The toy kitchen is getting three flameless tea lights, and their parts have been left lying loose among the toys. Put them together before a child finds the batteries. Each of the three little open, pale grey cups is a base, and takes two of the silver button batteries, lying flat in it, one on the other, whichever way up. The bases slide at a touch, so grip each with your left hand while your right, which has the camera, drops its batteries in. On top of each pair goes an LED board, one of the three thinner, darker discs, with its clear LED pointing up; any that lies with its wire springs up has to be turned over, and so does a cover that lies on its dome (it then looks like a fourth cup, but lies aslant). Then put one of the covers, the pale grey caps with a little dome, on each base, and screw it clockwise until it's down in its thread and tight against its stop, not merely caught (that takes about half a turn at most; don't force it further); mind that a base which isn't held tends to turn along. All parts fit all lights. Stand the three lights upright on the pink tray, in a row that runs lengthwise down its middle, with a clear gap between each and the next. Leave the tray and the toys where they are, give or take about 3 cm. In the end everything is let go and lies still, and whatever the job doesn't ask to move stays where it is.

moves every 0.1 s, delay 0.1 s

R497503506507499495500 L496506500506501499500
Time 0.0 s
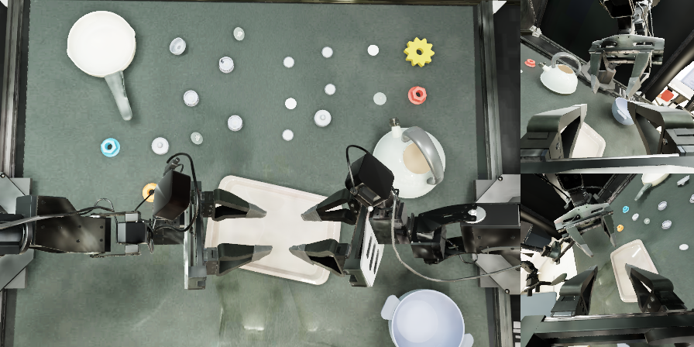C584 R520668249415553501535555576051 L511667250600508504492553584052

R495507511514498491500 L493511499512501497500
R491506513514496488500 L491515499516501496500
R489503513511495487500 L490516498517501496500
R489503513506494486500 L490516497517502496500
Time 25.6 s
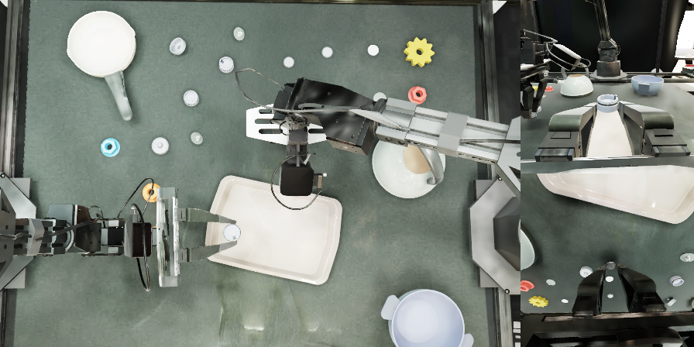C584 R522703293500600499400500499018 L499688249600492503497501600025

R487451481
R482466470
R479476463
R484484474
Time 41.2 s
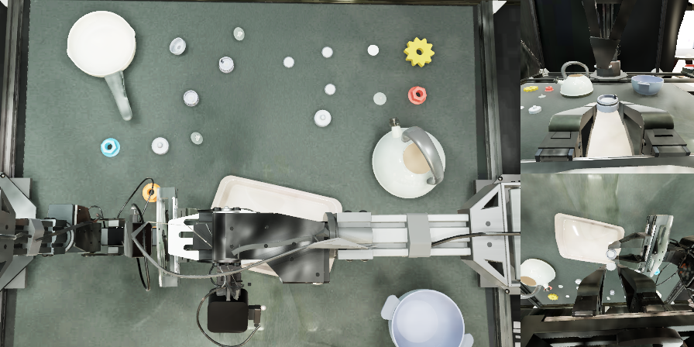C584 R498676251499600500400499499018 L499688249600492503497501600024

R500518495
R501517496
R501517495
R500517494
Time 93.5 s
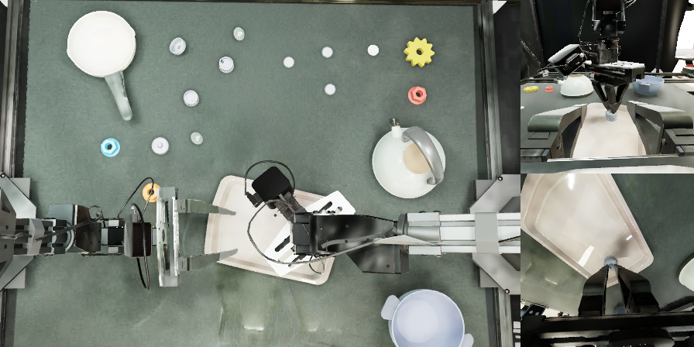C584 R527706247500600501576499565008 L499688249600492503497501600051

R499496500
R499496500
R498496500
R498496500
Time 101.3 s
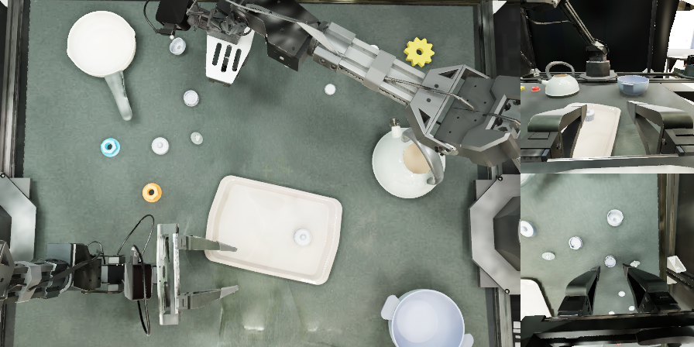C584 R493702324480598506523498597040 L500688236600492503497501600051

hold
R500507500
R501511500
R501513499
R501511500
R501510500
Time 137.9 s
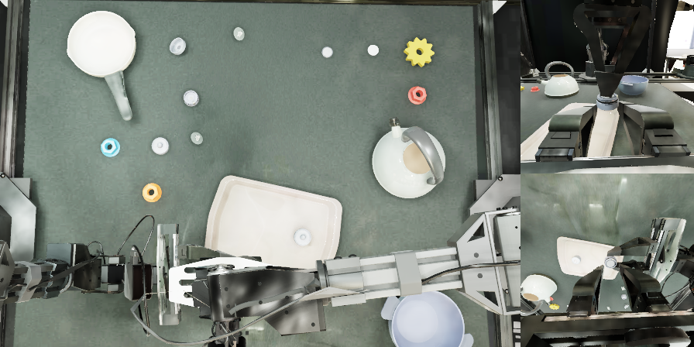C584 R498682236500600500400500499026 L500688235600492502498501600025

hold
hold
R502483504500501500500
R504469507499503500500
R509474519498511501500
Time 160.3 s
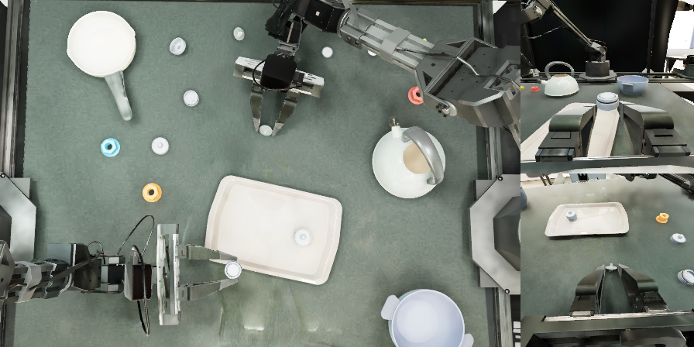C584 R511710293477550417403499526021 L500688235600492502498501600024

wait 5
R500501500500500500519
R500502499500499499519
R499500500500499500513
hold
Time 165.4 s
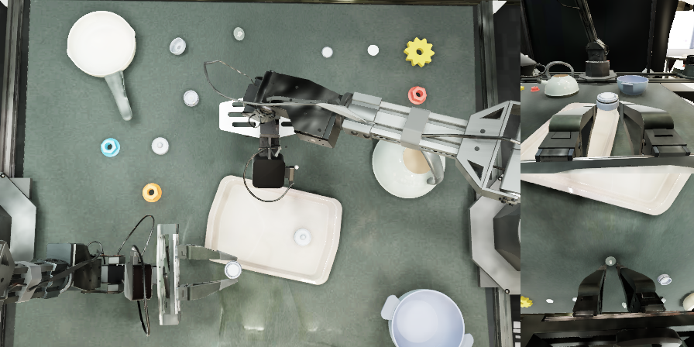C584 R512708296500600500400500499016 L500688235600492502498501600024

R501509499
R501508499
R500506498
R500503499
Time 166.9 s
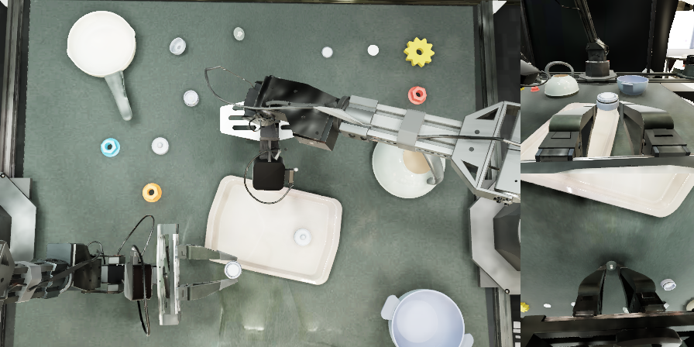C584 R512711295500600500400500499011 L500688235600492502498501600024

R501502500500500499494
hold
R501502501
R501502501
R501484499
R500467498
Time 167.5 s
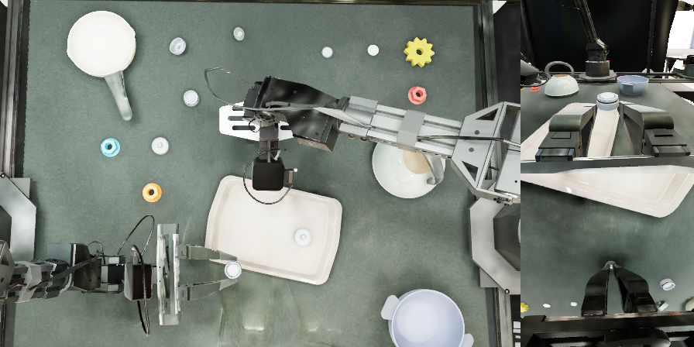C584 R512711295500600500400500499003 L500688235600492502498501600024

R494455483
R487446470501500503497
R484452461501499504497
R485461461501498504497
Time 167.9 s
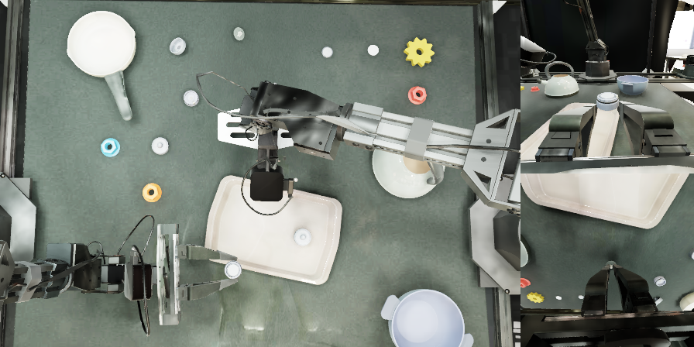C584 R512701289504600499400504500003 L500688235600492502498501600024

R486467465501499504497
R486467466501500504497
R486467466501500504497
R486467466500500504497
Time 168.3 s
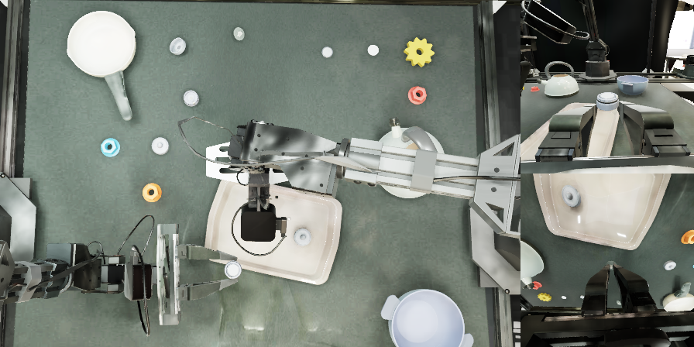C584 R509694275504600500400504499003 L500688235600492502498501600024

R487467465500500504497
R487466465500500504497
R487467465500500504497
R487467464500499504497
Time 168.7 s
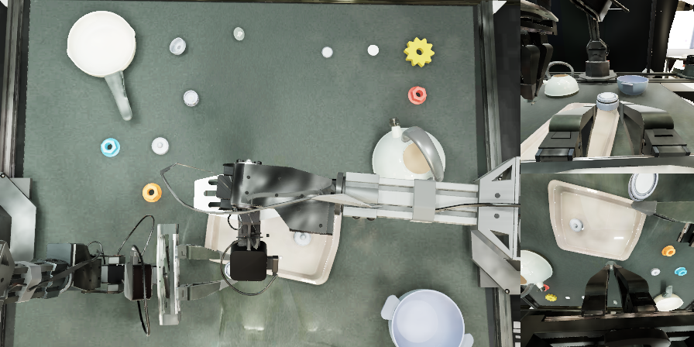C584 R505687263504600500400504499003 L500688235600492502498501600024

R487468463500499504497
R488471464500500503497
R488474464
R489476464
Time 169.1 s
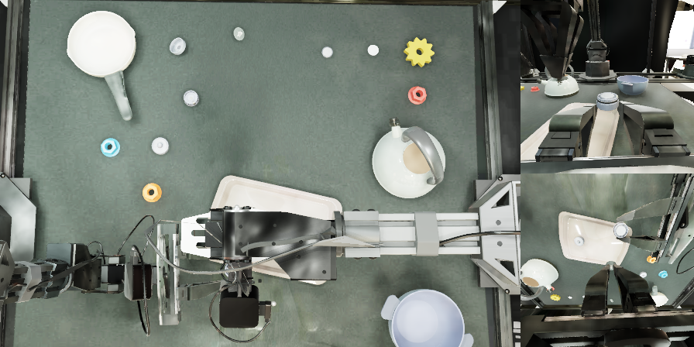C584 R502679250502600501400502499003 L500688235600492502498501600024

R489476466
R492482477
R493495483
R493504487
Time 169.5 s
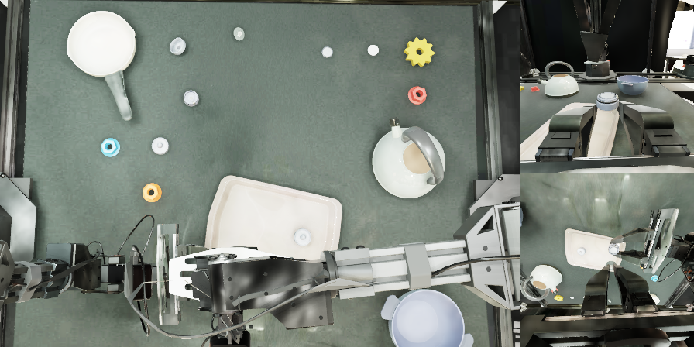C584 R500674239502600501400502499003 L500688235600492502498501600024

R493507488
R495507491
R497508495
R498508499
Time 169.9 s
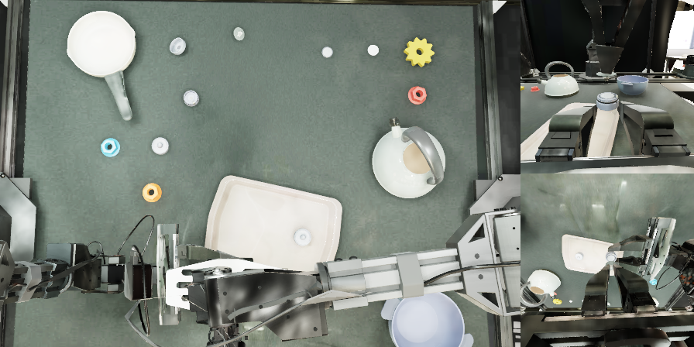C584 R498677236501600501400501499003 L500688235600492502498501600024

R498507500
R498506500
R499506500
R499505500
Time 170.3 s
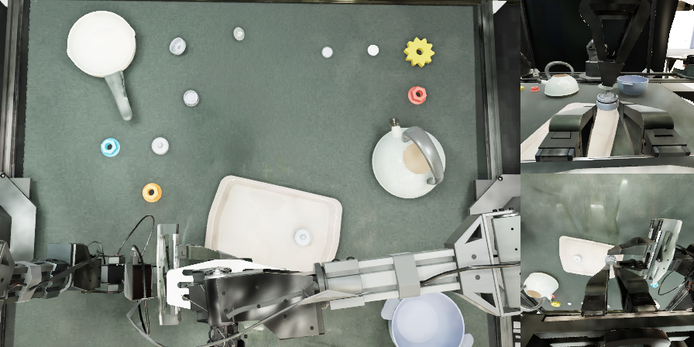C584 R498681236501600501400501499003 L500688235600492502498501600024

R499504500
hold
hold
R499498500
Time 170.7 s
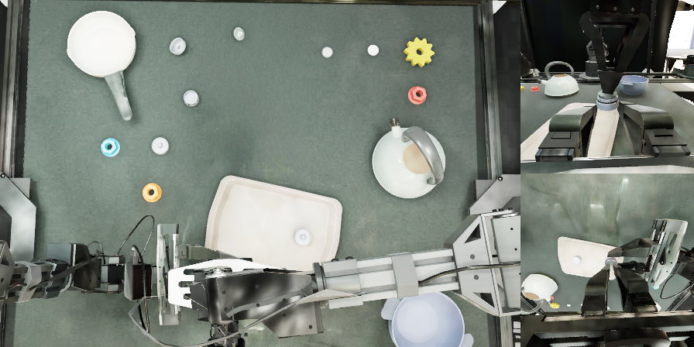C584 R498683236501600501400501499003 L500688235600492502498501600024

R499498500
R499497500
R500497501
R500497501
R499497501
R500498500
R500498500
R500498500
R500498500
R500497500
R500498500
R500498500
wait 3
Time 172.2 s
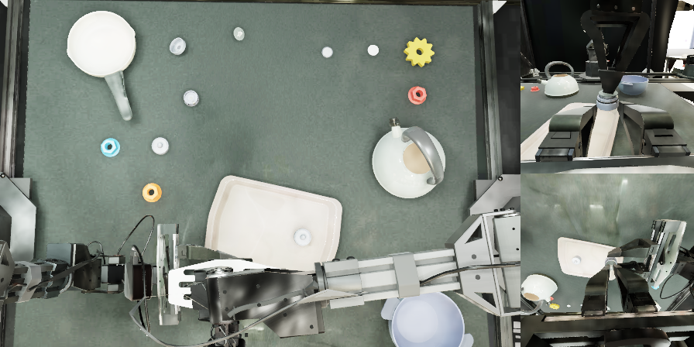C584 R498683235500600500400500499003 L500688235600492502498501600024

hold
hold
R500500500500500500515
R500500501500500500515
R500500500500500500511
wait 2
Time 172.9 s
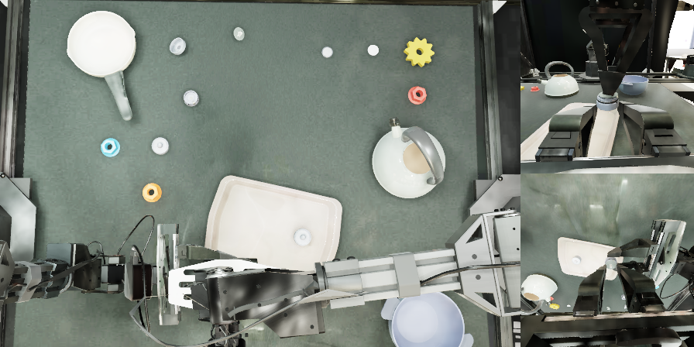C584 R498683235500600500400500499016 L500688235600492502498501600024

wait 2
R501485503
R503469506499502500500
R505471512498510501500
R507482518496517502500
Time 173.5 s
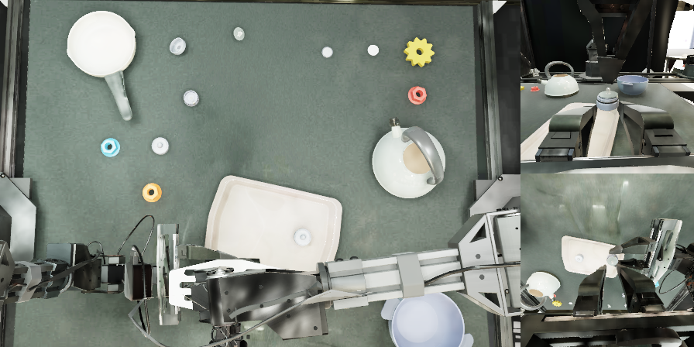C584 R499678236501600500400501501016 L500688235600492502498501600024

R509496524495521502500
R512503526494522501500
R513507526494522501500
R513507525494522502500
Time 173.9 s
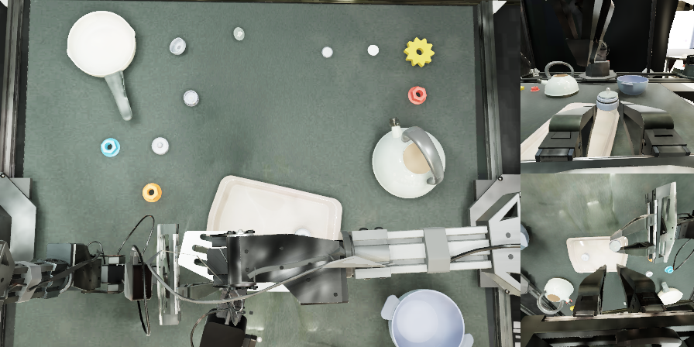C584 R503675243498600495403500525016 L500688235600492502498501600024

R512508525494522502500
R511507524495522502500
R508509524495522503500
R505509523495522503500
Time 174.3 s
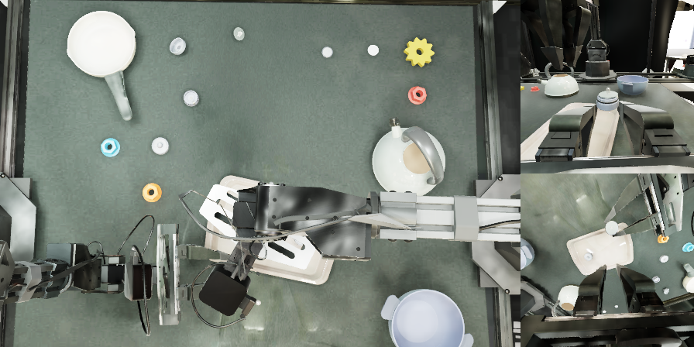C584 R507677251493599490414499550016 L500688235600492502498501600024

R502509522495521503500
R498509522495522504500
R491512526496522504500
R484514530496522504500
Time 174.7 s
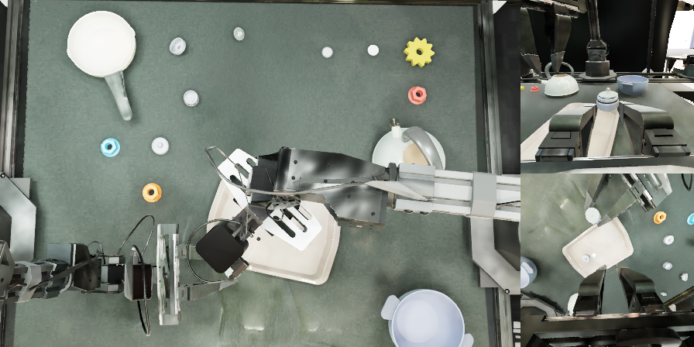C584 R508680258485598487430499571016 L500688235600492502498501600024

R475517529497521504500
R468521527497520503500
R470516520497514503500
R469515519498513503500
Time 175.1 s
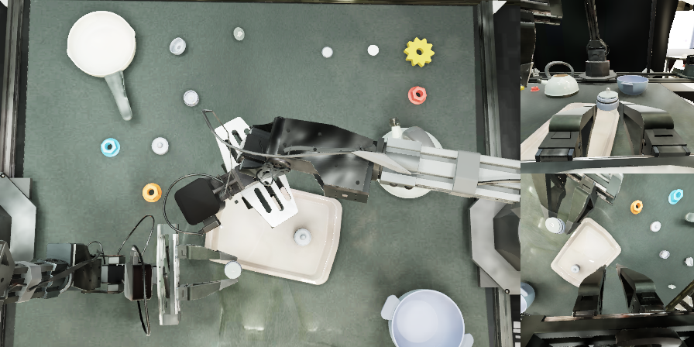C584 R501684267477597488450499586016 L500688235600492502498501600024

R465515520498515503500
R468514519498514503500
R467515520499515503500
R464516522499516504500
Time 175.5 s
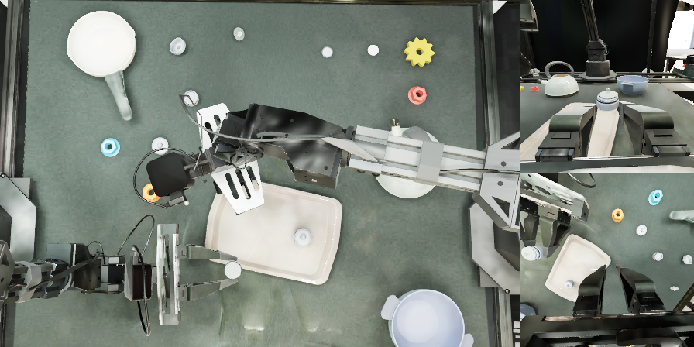C584 R490687272472595490465499594016 L500688235600492502498501600024

R467515520500514504500
R467514522500514504500
R464513523500515504500
R468513521500514504500
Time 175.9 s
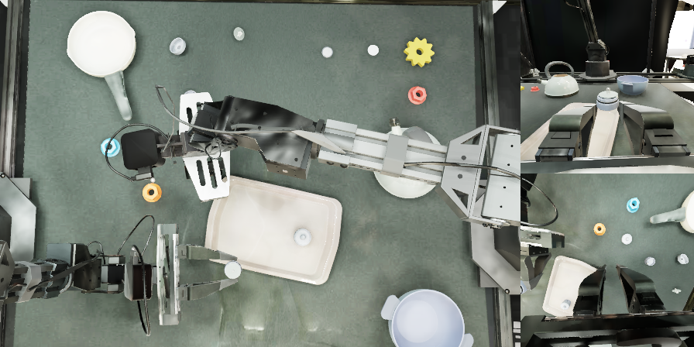C584 R479691278466594495483499598016 L500688235600492502498501600024

R470513520500514504500
R472513519501513504500
R474512518501512504500
R478510516501509503500
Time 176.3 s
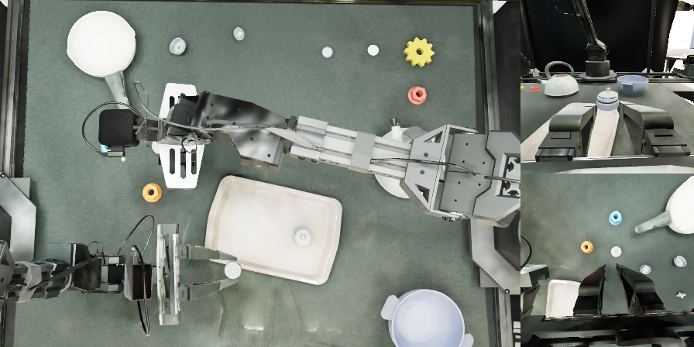C584 R470695283462593500500499600016 L500688235600492502498501600024

R485512511501505502500
R492514508501503501500
R495514507
R495512506
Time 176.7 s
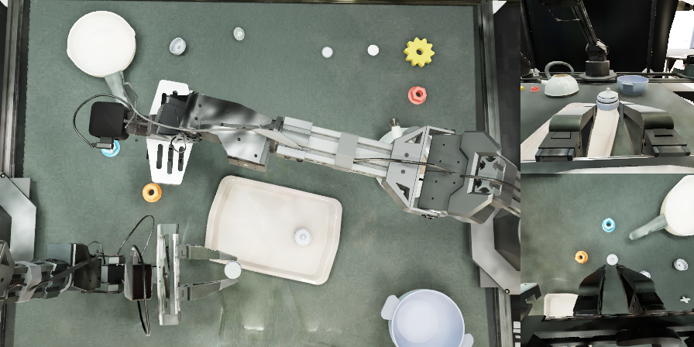C584 R466698285461592503506499600016 L500688235600492502498501600024

R496511506
R496511506
R496511506
R496510506500502501500
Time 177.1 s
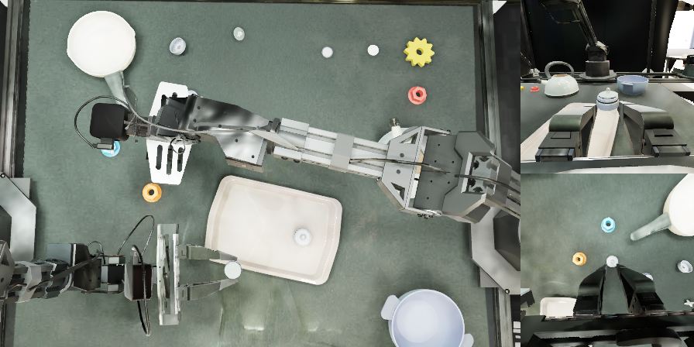C584 R465701285461592503506499600016 L500688235600492502498501600024

R496507506
R497505506
R497503506
R498503506
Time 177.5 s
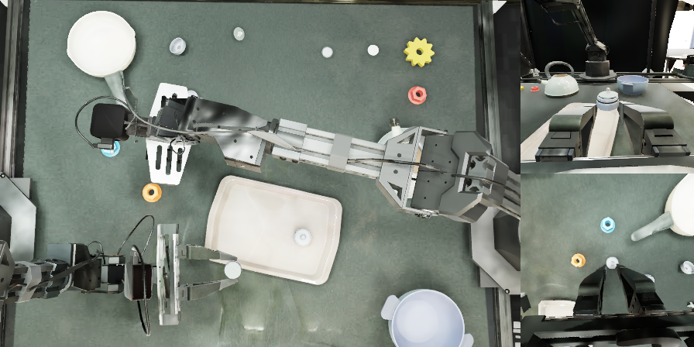C584 R465702286460592504507499600016 L500688235600492502498501600024

R498504505
R498504505
R498501504
R499501503
hold
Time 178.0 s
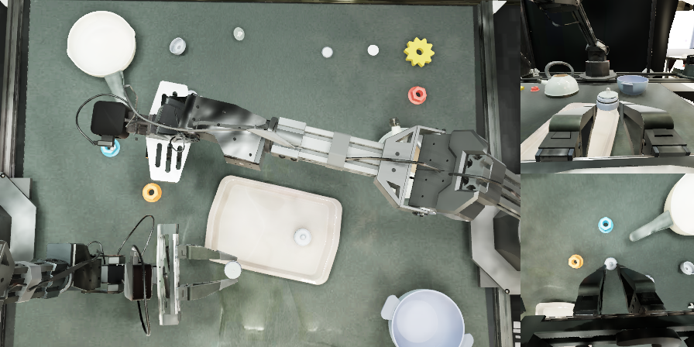C584 R464703287460592504508499600016 L500688235600492502498501600024

hold
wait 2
R500504499
R501507499
R502510499
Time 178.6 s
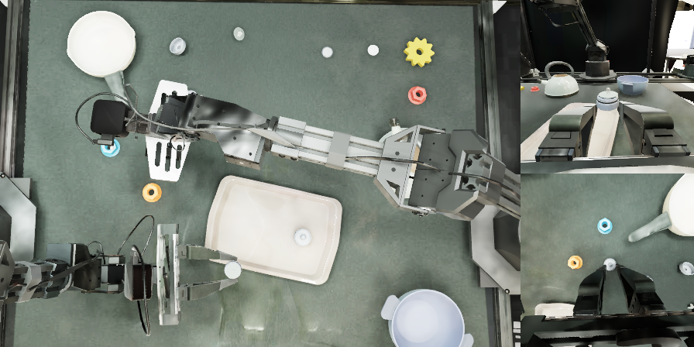C584 R464703287459591504508499600016 L500688235600492502498501600024

R503511497
R504511498
R504513498
R503513497
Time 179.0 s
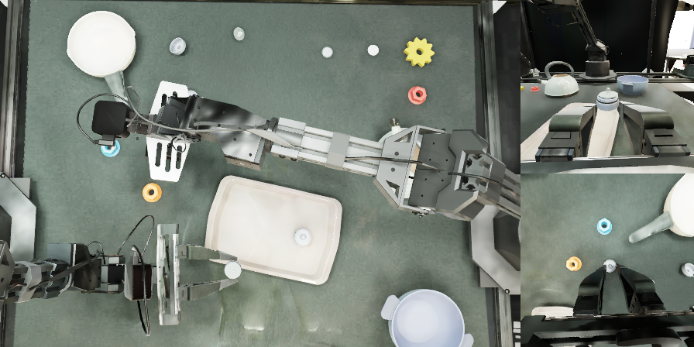C584 R464705287459591505508499600016 L500688235600492502498501600024

R503511498
R504508497
R504506498
R503506497
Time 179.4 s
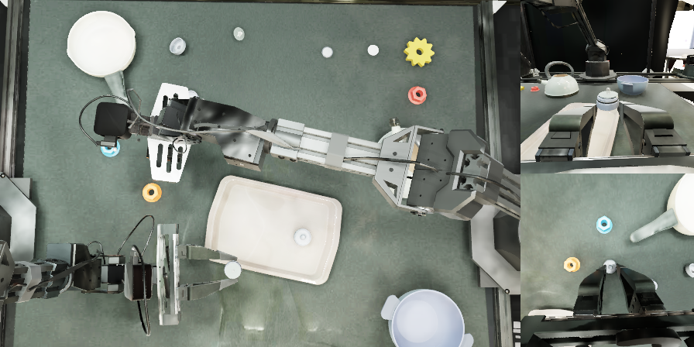C584 R464707287459591505508499600016 L500688235600492502498501600024

R503505498
R504505498
R503504498
R502502499
hold
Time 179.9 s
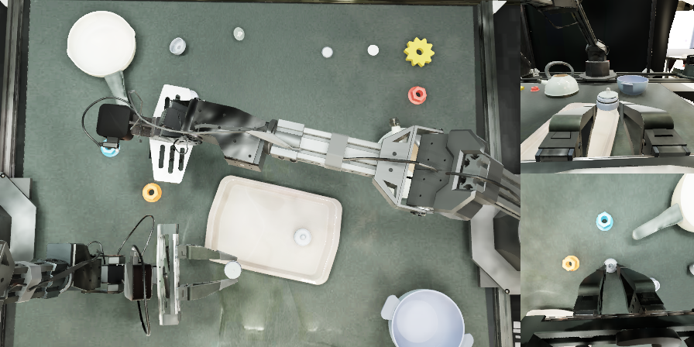C584 R465709287460592504508499600016 L500688235600492502498501600024

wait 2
R499497500
R499498500
R499499500
R499500500
R500501500501500500483
R499500500500500500483
R500501499500499500492
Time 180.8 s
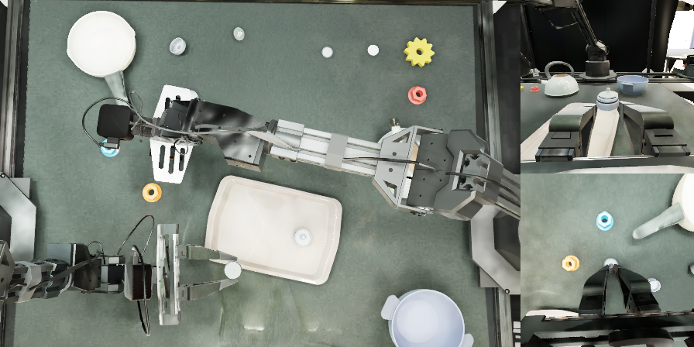C584 R465709287460592504508499600008 L500688235600492502498501600024

R500501499500499500493
R500501499500500500493
R506483498
R512466497
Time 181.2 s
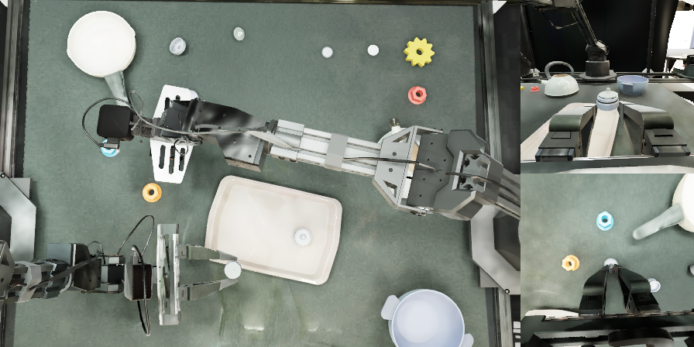C584 R465709287460592504508499600008 L500688235600492502498501600024

R523456491500493500493
R529454485501486501493
R534465482500483501493
R534473481500483502493
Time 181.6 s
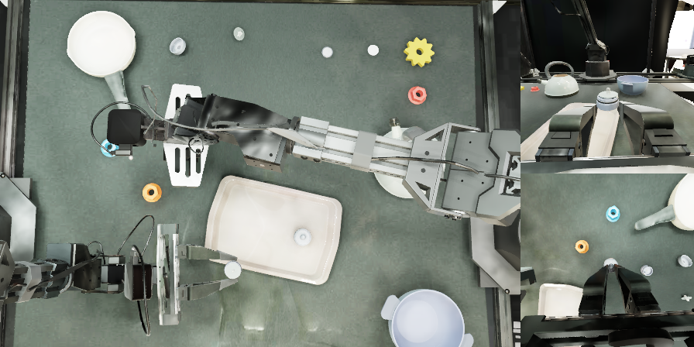C584 R473698283461592500496498600008 L500688235600492502498501600024

R528481485499487502493
R528483486499487501493
R531483484499485500493
R528484487500487501493
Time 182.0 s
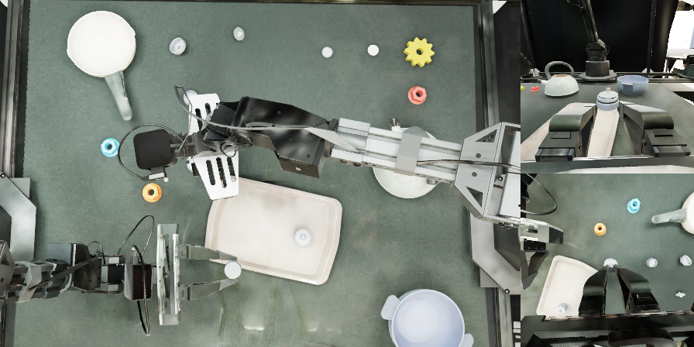C584 R484692276461592492476499597008 L500688235600492502498501600024

R529484486499487501493
R532485484499486500493
R528487487499488500493
R529487485499487500493
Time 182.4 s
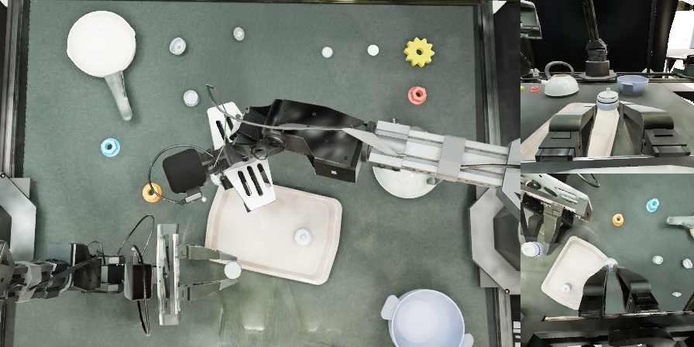C584 R494687271463592485459498591008 L500688235600492502498501600024

R532487482499484500493
R527488485499487499493
R523488480499485499493
R522488474499482499493
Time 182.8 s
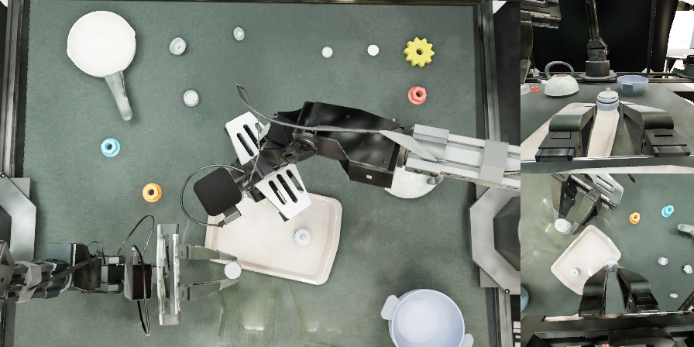C584 R503682266466592479443498582008 L500688235600492502498501600024

R516489471499479499493
R510490471499478499493
R503492473499477499493
R497490475499477500493
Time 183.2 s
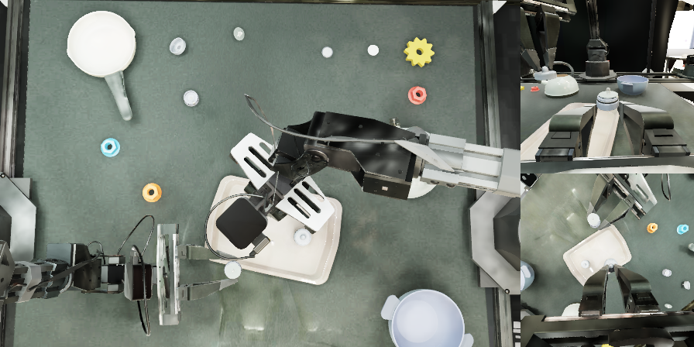C584 R508678258473592471425498566008 L500688235600492502498501600024

R493493474499477499493
R490496473499478498493
R487496472499478498493
R486497472499477498493
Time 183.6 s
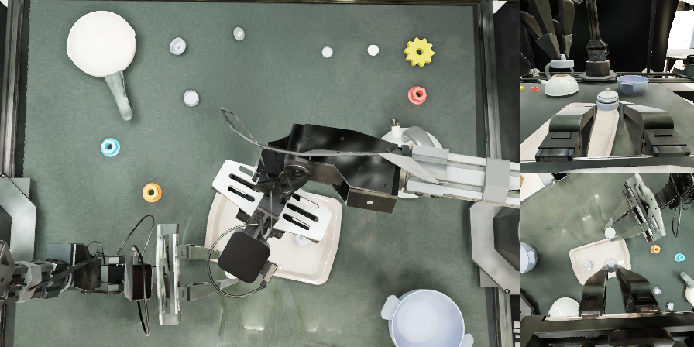C584 R506674250481592465410498543008 L500688235600492502498501600024

R485496472499477499493
R485496472499477499493
R486498473499477499493
R488500476499478498493
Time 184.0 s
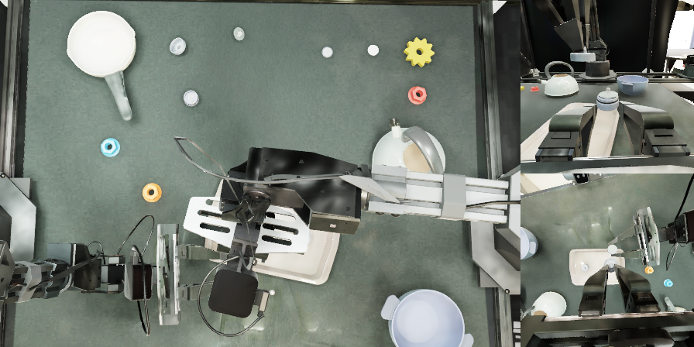C584 R501671242491592462401498517008 L500688235600492502498501600024

R492502483499485498493
R496507489499492499493
R498512494499497499493
R498513496
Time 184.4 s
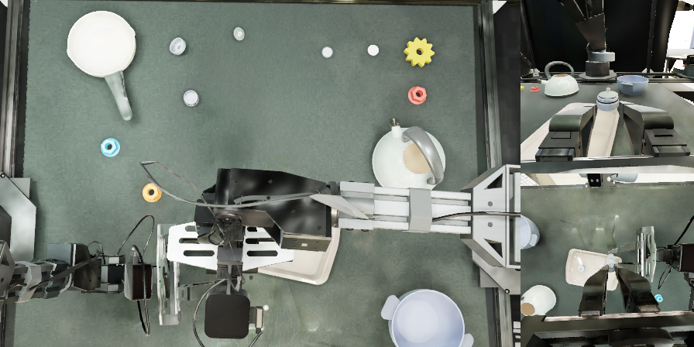C584 R499671237498592461400498501008 L500688235600492502498501600024

R499516495
R501516495
R501516494
R502515494
